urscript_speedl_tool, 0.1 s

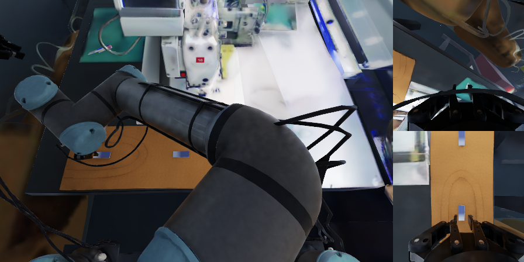R -327 684 287, 0 100 1, 1 1 -100, 33. L -607 565 594, 47 82 34, -59 0 81, 36. Camera 753, 1 89 46, 100 -1 0

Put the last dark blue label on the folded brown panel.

halt
